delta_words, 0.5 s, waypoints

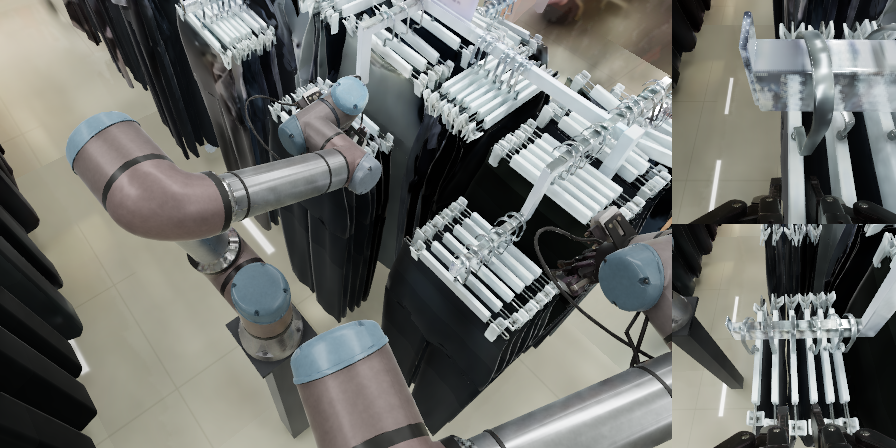R 400 805 430, -29 88 37, 78 0 62, 21. L -55 991 889, -27 90 35, 79 0 61, 24. Camera 2127, 0 84 55, 100 0 0

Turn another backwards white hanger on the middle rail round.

R right 0 close 1 L right 23 up 116 near 28 tipaway 0 close 1
